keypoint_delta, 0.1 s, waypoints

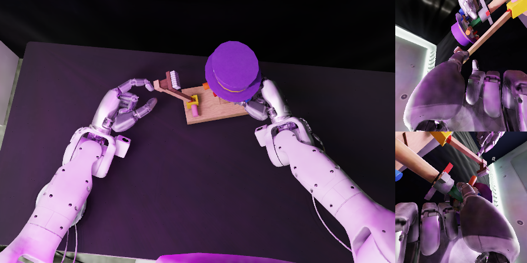R 90 816 344, -90 20 38, -39 -1 -92, 33, tips -48 -74 199, -44 -116 199, -24 -78 97, -4 -79 90, 16 -86 80. L -111 785 303, 97 0 26, -26 7 96, 21, tips -42 85 193, -41 113 193, -24 82 99, -5 83 92, 16 87 82. Camera 953, 0 97 26, 100 0 0

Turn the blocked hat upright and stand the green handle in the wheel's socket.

R499500498504502507500503499t499501500 L501500500498500505501500497t500501500i500499500m500500500r500500500
